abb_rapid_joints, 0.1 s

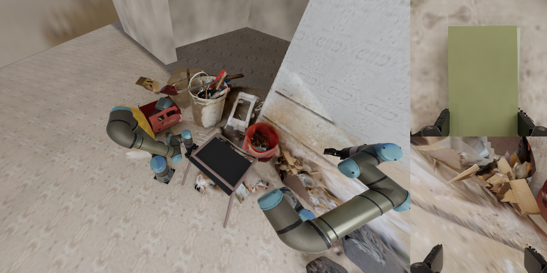R joints 45 -128 111 -94 -71 -40, 367 -564 414, 47 1 -88, 1 100 1, 88. L joints 34 -104 153 -143 -94 -134, 247 359 24, -2 -9 -100, -98 19 0, 74. Camera -297 17 1163, 56 22 -80, 36 -93 0
T_ROB_R: MoveAbsJ [45.4,-128.1,111.2,-94.5,-70.8,-39.6], vmax, fine, tool0;
T_ROB_R: g_MoveTo 87.5;
T_ROB_L: MoveAbsJ [34.3,-104.5,153.4,-142.9,-93.6,-134.0], vmax, fine, tool0;
T_ROB_L: g_MoveTo 73.6;

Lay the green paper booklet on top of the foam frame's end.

T_ROB_R: g_MoveTo 87.6;
T_ROB_L: MoveAbsJ [36.6,-109.0,146.3,-131.4,-92.3,-135.3], vmax, fine, tool0;
T_ROB_L: g_MoveTo 55.2;
